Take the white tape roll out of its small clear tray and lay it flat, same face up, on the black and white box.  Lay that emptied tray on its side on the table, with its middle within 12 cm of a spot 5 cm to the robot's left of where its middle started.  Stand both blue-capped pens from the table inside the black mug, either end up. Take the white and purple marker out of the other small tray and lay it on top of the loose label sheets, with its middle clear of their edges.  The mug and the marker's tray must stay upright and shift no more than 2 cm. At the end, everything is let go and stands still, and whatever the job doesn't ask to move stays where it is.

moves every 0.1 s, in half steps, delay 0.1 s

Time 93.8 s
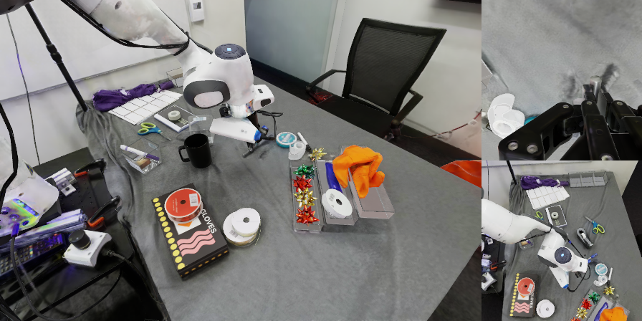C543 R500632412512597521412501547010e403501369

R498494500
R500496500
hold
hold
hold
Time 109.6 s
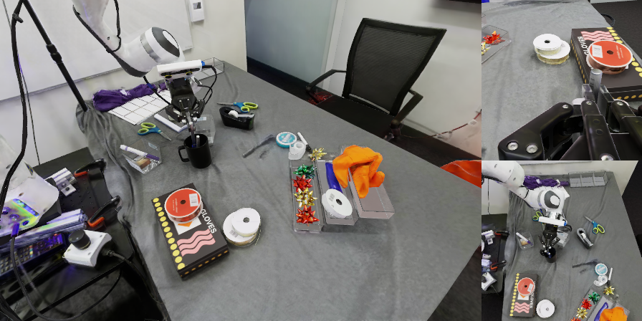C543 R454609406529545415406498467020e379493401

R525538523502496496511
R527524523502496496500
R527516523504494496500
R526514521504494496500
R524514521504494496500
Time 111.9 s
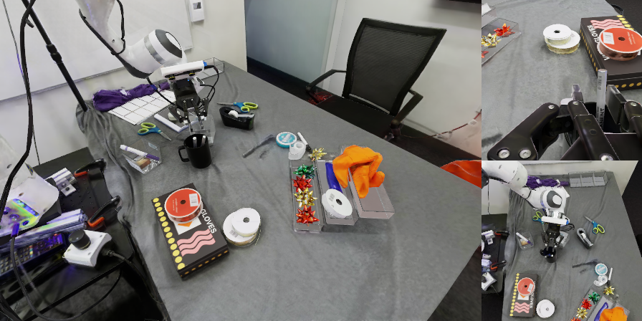C543 R454609412527548416404505472031e379495403

R411474524528580485500
R410488518530586483500
R412498512530588483500
R412504506532590483500
R410506502532590485500
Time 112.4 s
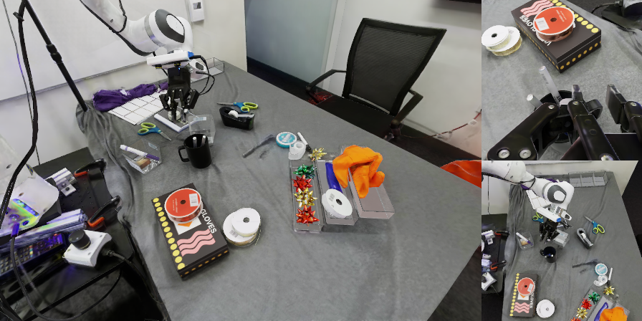C543 R440607416496562422403517519031e378491400

R408508502534588483500
R404514500534588481500
R400516496534586481500
R398518494536586481500
R398520492537586479500
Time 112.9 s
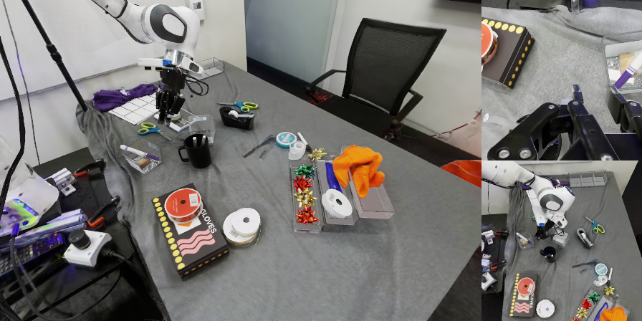C543 R425610417466580450434518573031e374484390

R398520490537588479500
R400524490535588479500
R402528488535588479500
R416534488526568483500
R430540488518548488500
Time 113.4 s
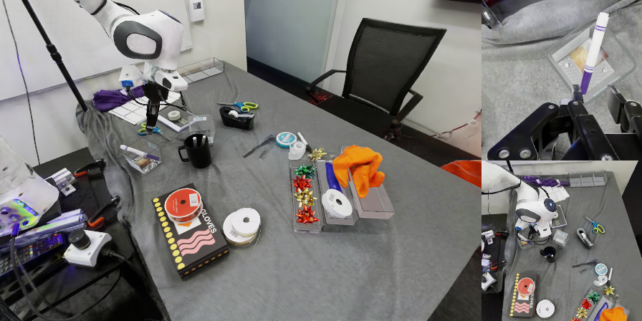C543 R411617417461591488482505598031e365475378

R452528491510528494500
R472516497506516496500
R486504504504510498500
R492498506504506500500
R492496508504506500500
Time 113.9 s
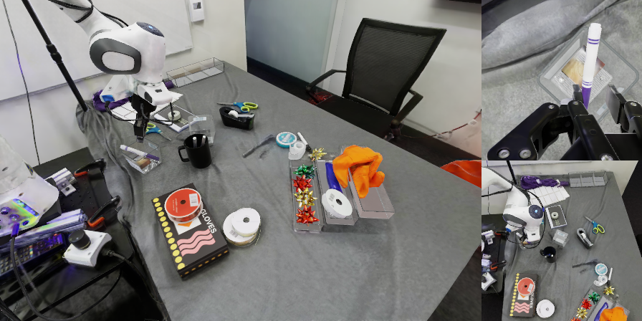C543 R406621415463593495492502600031e360473374

R492496506
R492496504
R494498502
R496498502
hold
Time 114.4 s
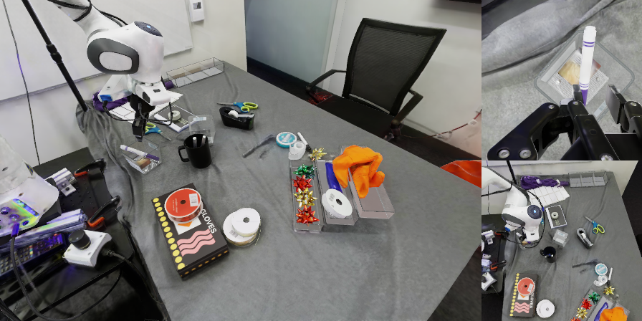C543 R405620416463593497494501600031e359473374

hold
hold
hold
R494520500500498500500
R488538502
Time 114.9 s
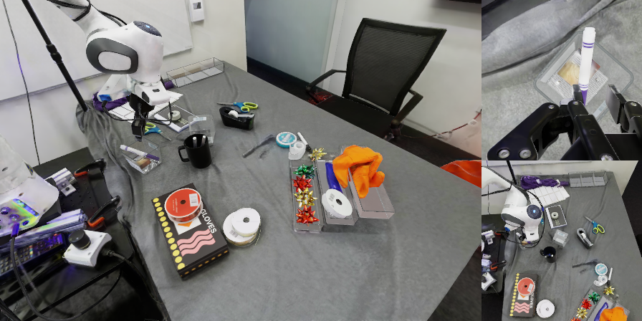C543 R405620416463593498494500600031e360473374

R478562501500496502500
R474580501500494502500
R474588499500494502500
R476588499500494502500
R480574502500494504500
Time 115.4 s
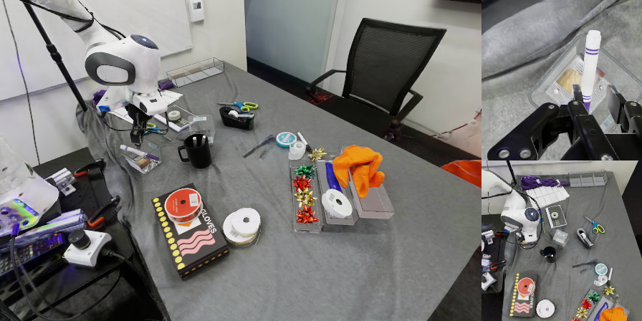C543 R400631415464593498495500600031e363475378

R484560504500494504500
R492542506500494502500
R498528506
R500516506500494502468
R500510506500496502468
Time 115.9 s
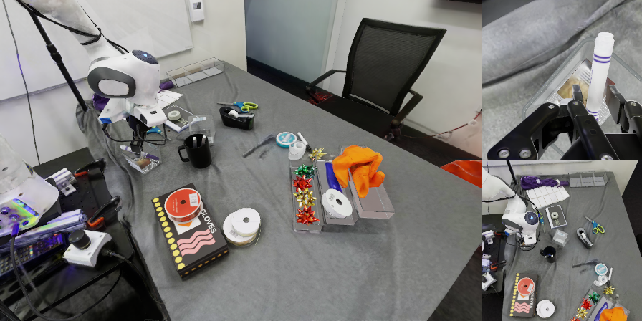C543 R398637415463593497494501600027e368477382

R502506506502496502472
R502502504500496502482
R500498500500496502485
R498494496500498500485
R494470494500498502485
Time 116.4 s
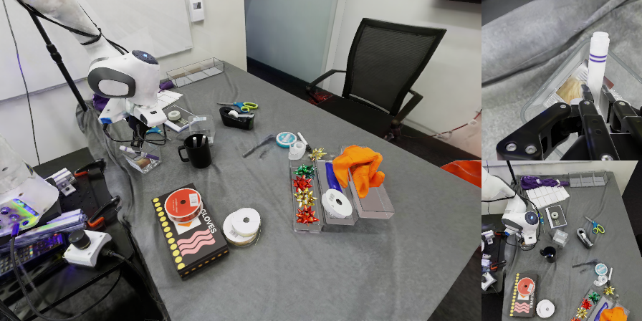C543 R397637415463593497493500600014e366477380

R488446492
R484402490
R480364488
R480360484
R480370482
R483410478
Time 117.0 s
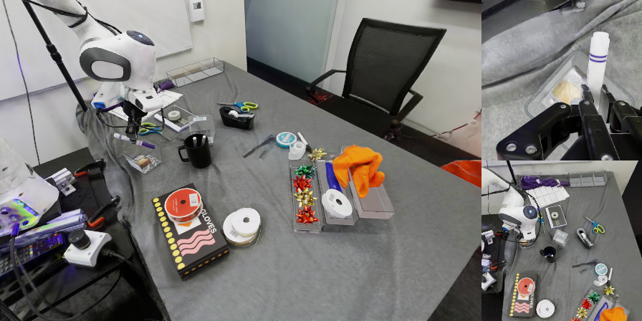C543 R397620417462592499492498600014e357472373

R485448476494500498490
R487476474492500500490
R489490476492500502490
R491494478492500502490
R492494480492500502490
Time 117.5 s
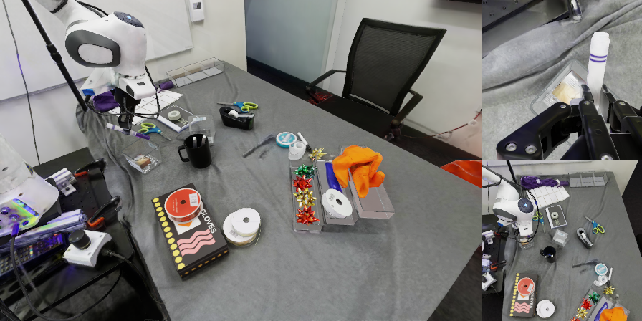C543 R395615416463593499492498600014e349470368

R494492484494500500490
R496492490
R498494496
R498496500
hold
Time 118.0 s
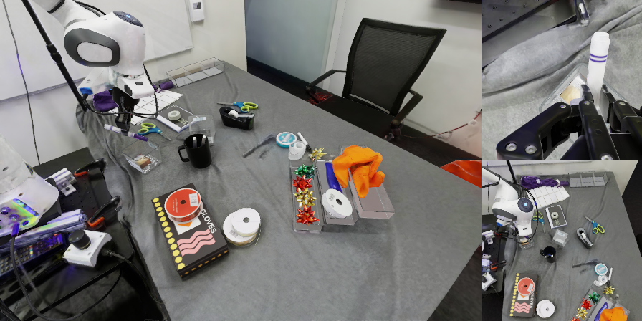C543 R395614414463593497492500600014e348470367

hold
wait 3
R497502524502494498490
R491504550504490494490
R482510598506478488490
R475514641510472482490
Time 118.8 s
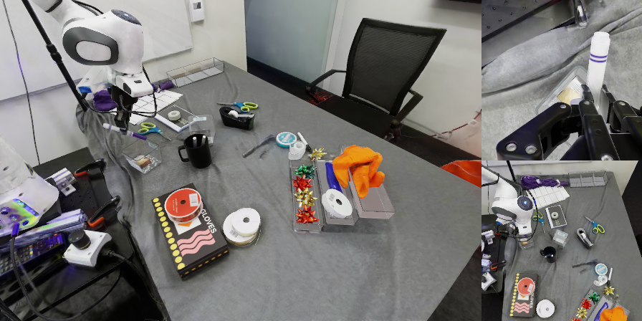C543 R393613416464593496489500599014e348470367

R468524677513466478490
R465534695515464478490
R465546701517462478490
R467554701516462480490
R471560697514462480490
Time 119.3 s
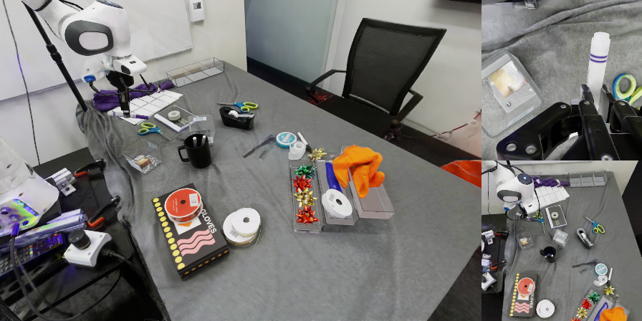C543 R385615449481598497463496593014e350472378

R471564699514462480490
R471566701514460480490
R467570703514460480490
R465572705514460480490
R465576705516462480490
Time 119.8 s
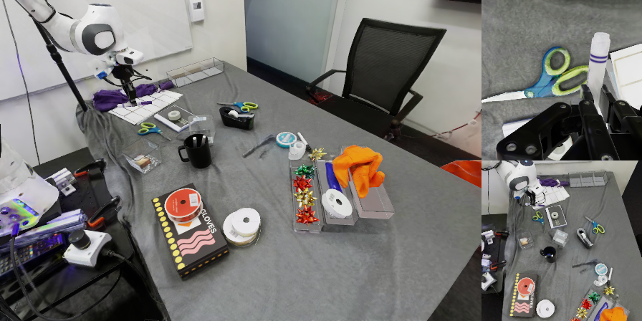C543 R379622478495600501442496581014e355479394

R467580705516462480490
R469582703516462480490
R473588687514464482490
R478592670512468482490
R489598622510478488490
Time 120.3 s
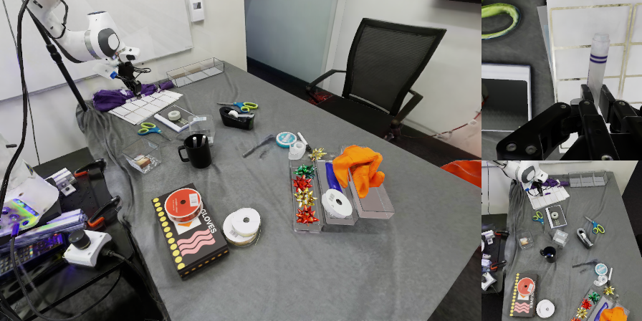C543 R371632513508599510422500562014e356494415

R498602580506488494490
R505592546504494498490
R507580530
R505560524
R501546522
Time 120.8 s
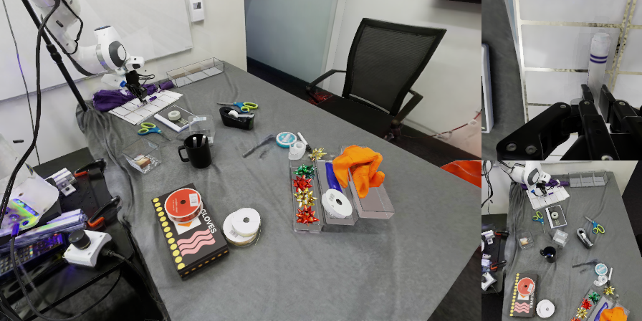C543 R371646520511599511419502558014e355505425

R500530520
R498520518
R498516516506500500521
R498516514504500502521
R498514512504500502520
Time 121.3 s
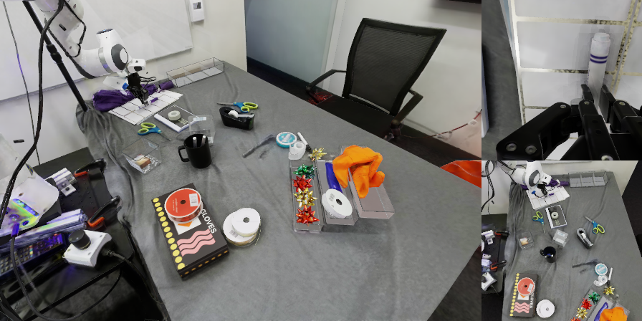C543 R371647521511599512419502558023e355507426

R496512512504500502511
R496512510
R496512510
R496514510
R496514510
R496514508
R496514508
R496514508
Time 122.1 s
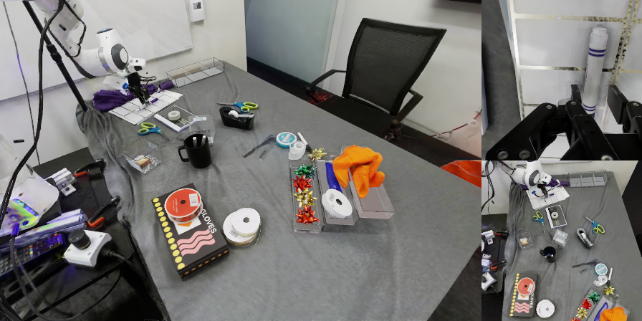C543 R371647522511599513419501558035e355507427

R496514506
R498510504
R500506504
hold
hold
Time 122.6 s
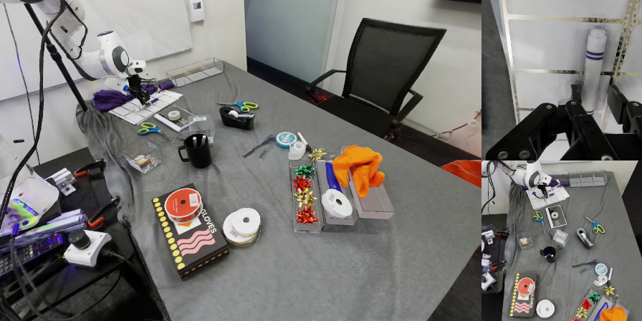C543 R370649522510599514419500558035e356508427

hold
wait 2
R498470492
R496440486
R496400484500500500515
R493366478498500500515
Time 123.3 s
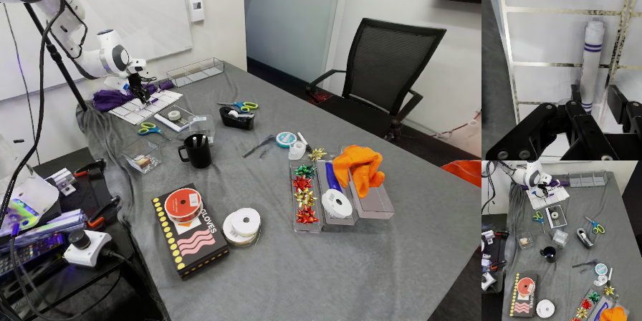C543 R371644525511598516419499558038e355505425

R489342468494500502537
R485328460492500502528
R485350460492498502538
R487380460494496502531
R489428460494496502521
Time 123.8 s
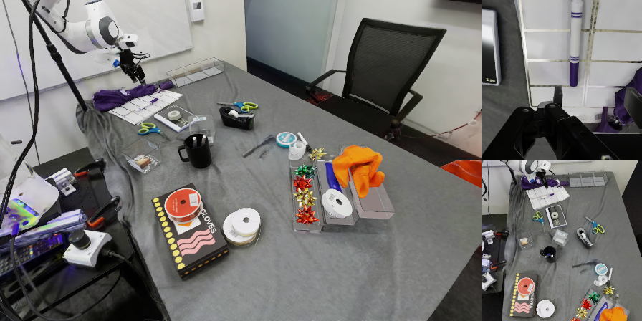C543 R370617526512598517420499560076e353494417

R491468462492494502512
R491492464492494502500
R491500468492496502500
R493498472494496504500
R493496476494496502500
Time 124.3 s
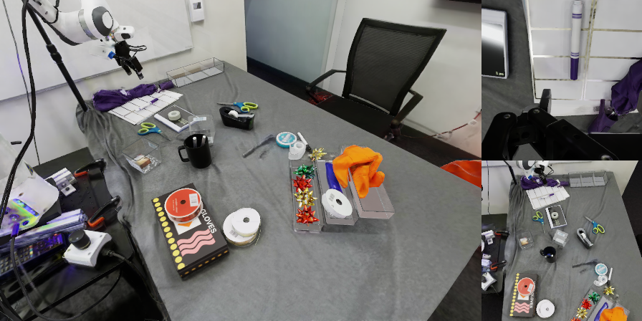C543 R370614523511598515420500560088e352490413

R494492480496496502500
R496490484
R496492490
R498496494
hold
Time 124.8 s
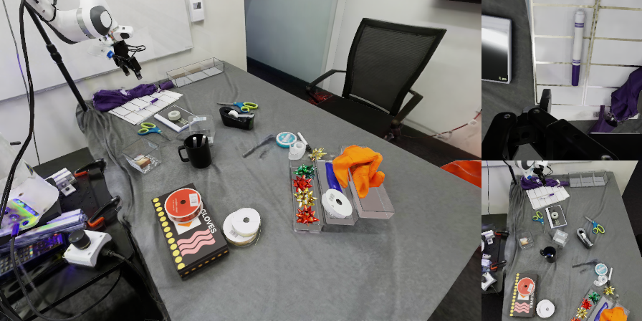C543 R369613521510598514419500558088e352489411

hold
R502502504
R502502504
R502502504
R502502504
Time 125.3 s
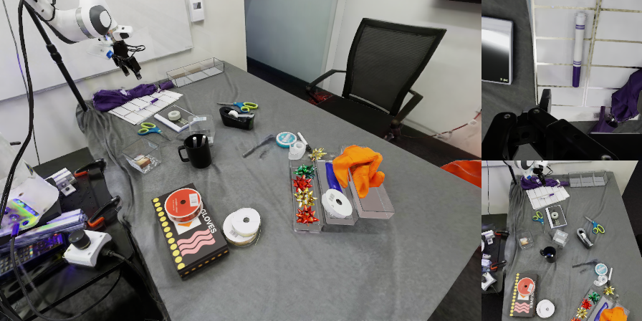C543 R369613520510599514419501558088e352488411

R500502504
R500502504
R500502504
R500502504
R500502504
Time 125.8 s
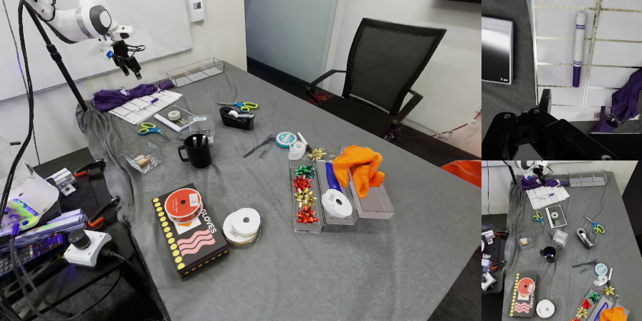C543 R369613520510599514419501558088e352488411

R500502504
R500502504
R500502504
R500502504
R500502504
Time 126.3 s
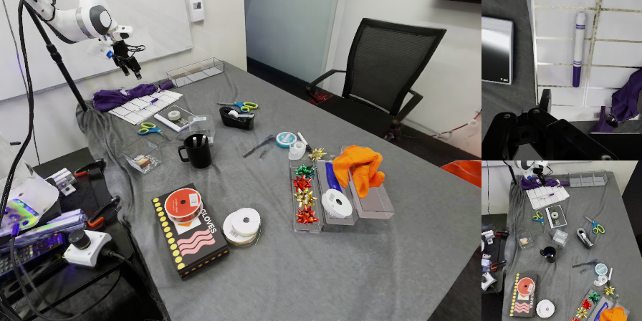C543 R369613520510599514419501558088e352488411

R500502504
R500502504
R500502506
R500500506
done
